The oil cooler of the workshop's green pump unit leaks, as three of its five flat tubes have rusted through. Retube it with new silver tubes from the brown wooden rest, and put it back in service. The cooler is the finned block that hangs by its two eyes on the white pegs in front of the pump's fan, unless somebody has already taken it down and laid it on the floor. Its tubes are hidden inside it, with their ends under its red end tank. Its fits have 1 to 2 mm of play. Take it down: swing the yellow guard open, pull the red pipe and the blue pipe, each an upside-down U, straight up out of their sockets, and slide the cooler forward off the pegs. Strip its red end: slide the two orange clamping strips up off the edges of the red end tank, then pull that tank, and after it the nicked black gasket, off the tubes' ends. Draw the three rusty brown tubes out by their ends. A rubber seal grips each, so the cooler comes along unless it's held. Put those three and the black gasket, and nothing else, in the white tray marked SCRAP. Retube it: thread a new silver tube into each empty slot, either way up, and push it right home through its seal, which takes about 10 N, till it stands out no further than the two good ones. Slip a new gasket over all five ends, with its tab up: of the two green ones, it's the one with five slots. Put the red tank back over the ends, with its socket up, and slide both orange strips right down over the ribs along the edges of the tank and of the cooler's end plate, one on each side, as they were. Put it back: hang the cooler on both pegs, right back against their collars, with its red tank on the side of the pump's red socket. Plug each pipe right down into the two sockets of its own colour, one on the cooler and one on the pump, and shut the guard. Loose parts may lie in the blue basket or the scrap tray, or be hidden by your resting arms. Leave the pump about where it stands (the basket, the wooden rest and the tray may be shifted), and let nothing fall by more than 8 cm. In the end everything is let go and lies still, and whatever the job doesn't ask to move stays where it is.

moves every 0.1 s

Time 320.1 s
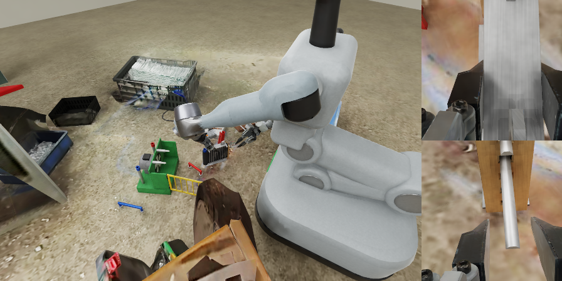C545 R539758487423555468462501592028e650644529 L509753475553582523539501408029e483629394

R509505504500500500500
R508504503
R507505502
R505504500
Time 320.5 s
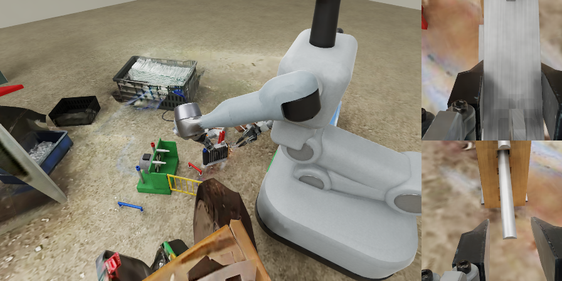C545 R541758488423555468462501592028e650643529 L509753475553582523539501408029e483629394

R505503500
R505503501
R504503501
R504503501
R504503501
R504503501
R504503501
R504503500
R503502500
R502502501
R501501501
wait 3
R499501500
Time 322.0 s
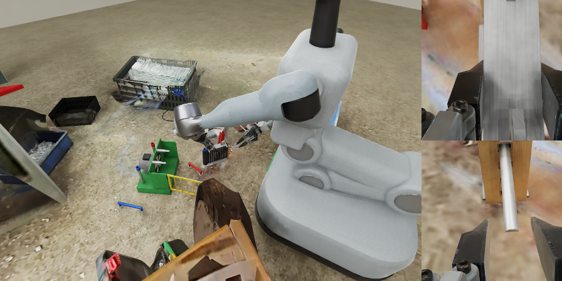C545 R541759488423555468462501592028e650643529 L509753475553582523539501408029e483629394

R496502499
R496501499500500500472
R497500499500500500472
R499500500500500500483
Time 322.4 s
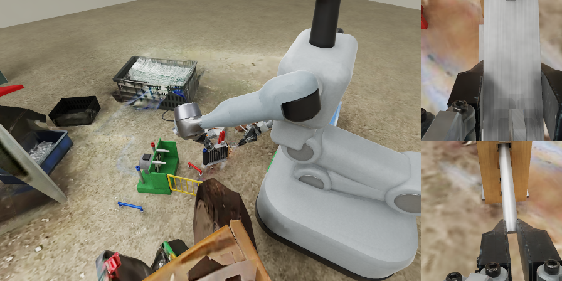C545 R541759488423555468462501592008e650644529 L509753475553582523539501408029e483629394

R499500500500500500493
R499500500500500500493
R499500500500500500493
R499498500
R499497500501500499493
R499496500
R499495500501500498493
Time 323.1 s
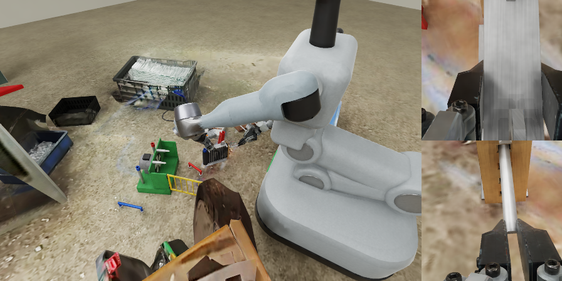C545 R541759488424557468462501592008e650643529 L509753475553582523539501408029e483629394

R493497497
R487497495
R489498496
R489498496
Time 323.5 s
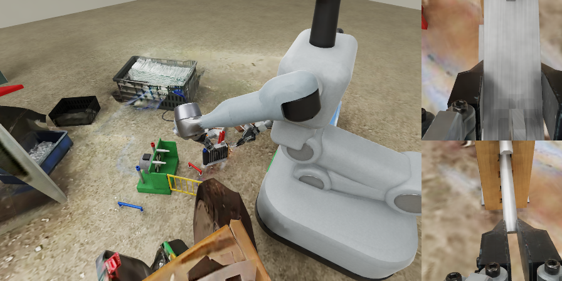C545 R538759487425559469462501592008e649644529 L509753475553582523539501408029e483629394

R486498495
R483498493
R483498494
R489498496
